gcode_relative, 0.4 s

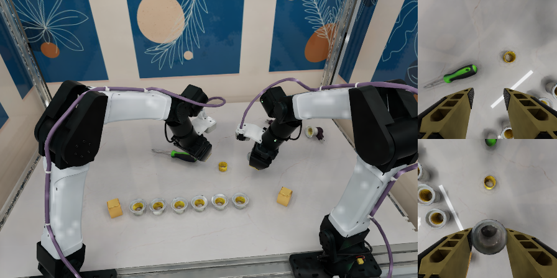R 308 -176 86, 23 33 -92, 91 -40 8, 47. L 345 1 89, 29 -25 -92, -69 -72 -2, 50. Camera -297 19 676, 77 -7 -64, -9 -100 0

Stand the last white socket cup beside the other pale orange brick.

T1 G91 G1 X-46.5 Y-3.6 Z-18.4 A-0.6 B-0.9 C9.0 S43.4
T2 G91 G1 X14.8 Y-43.6 Z-11.9 A0.9 B1.0 C-4.9 S49.2
